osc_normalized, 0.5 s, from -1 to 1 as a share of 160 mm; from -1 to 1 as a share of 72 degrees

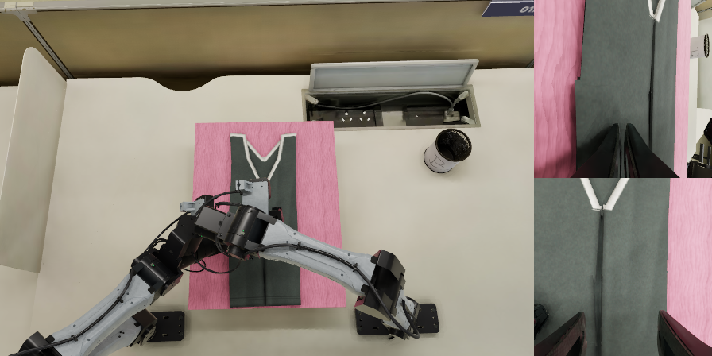R 222 3 187, 42 -20 -89, 3 -97 23, 50. L 215 73 129, 45 -68 -58, 4 -64 77, 6. Camera 9 8 1126, 31 -1 -95, -3 -100 0

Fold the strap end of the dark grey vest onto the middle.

[0.131, -0.242, 0.193, 0.232, -0.003, 0.005, -0.03, -0.005, 0.003, 0.201, 0.004, 0.001, 0.000, 0.89]
